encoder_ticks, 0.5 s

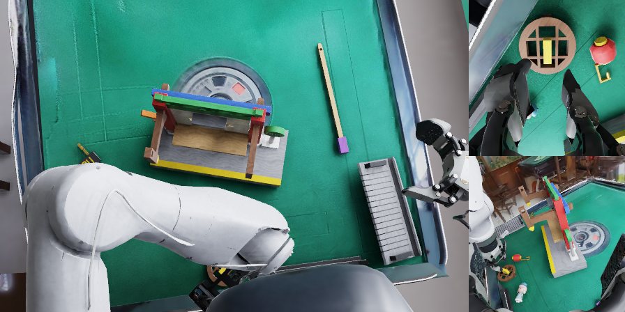R joints -25 15 -1 -116 -24 -48 -34, 323 -263 337, 47 88 1, 85 -45 -27, 120. L joints -18 -93 41 -108 137 -38 44, 183 47 84, -17 21 -96, 77 64 0, 28. Camera 216 33 1147, 17 -2 -98, -13 -99 0
1758,2221,2041,731,1778,1497,1665,120,1847,984,2515,823,3602,1612,2546,28

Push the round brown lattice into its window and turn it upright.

1758,2221,2041,731,1778,1497,1665,121,1902,977,2554,843,3620,1610,2496,29
